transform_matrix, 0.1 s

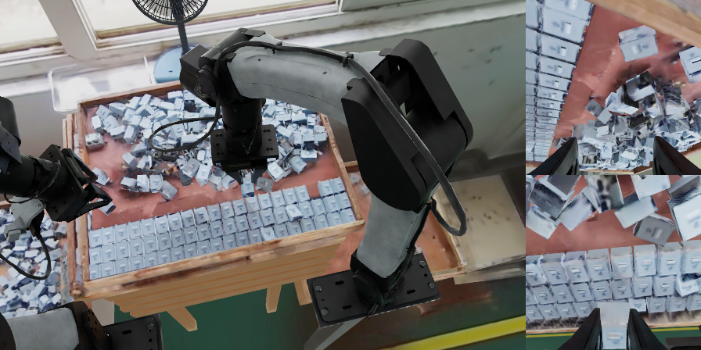R 215 -60 97, -17 2 -98, -11 -99 0, 19. L 240 187 105, 19 -42 -89, 92 40 0, 48. Camera -116 -6 737, 45 -11 -88, -22 -97 1
right matrix: 0.979 -0.111 -0.173 0.215 -0.110 -0.994 0.018 -0.060 -0.174 0.002 -0.985 0.097; gripper: 0.019
left matrix: -0.353 0.917 0.185 0.240 0.814 0.398 -0.423 0.187 -0.461 0.002 -0.887 0.105; gripper: 0.048

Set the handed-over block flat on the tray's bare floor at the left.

right matrix: 0.932 -0.318 -0.175 0.220 -0.312 -0.948 0.064 -0.019 -0.186 -0.005 -0.982 0.101; gripper: 0.006
left matrix: -0.353 0.917 0.184 0.240 0.814 0.398 -0.423 0.187 -0.461 0.000 -0.887 0.105
